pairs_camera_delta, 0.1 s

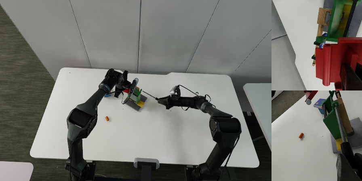R 151 62 981, -87 -1 50, 47 -37 81, 14. L -72 -23 984, 14 20 97, -37 92 -13, 7. Camera 1042, 3 -53 -85

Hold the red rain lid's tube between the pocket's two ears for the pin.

R: position x=+0 y=+0 z=+0 rotation rx=+0.0 ry=+0.0 rz=-0.1 grip=-14 | L: position x=+30 y=+4 z=+1 rotation rx=+0.4 ry=+2.5 rz=+4.9 grip=-7
